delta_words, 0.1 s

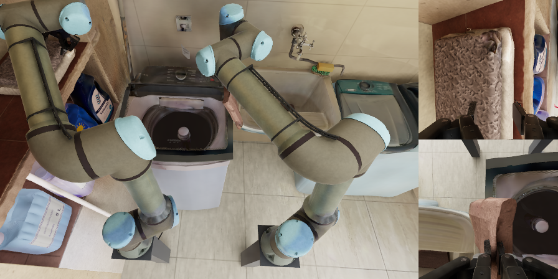R 105 693 686, 9 100 0, -100 9 4, 9. L -543 533 706, -56 83 4, 83 56 -6, 50. Camera 1059, 2 85 52, 100 -2 0

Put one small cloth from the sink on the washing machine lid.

R left 12 down 11 away 3 tipaway 0 close 9 L right 0 close 1
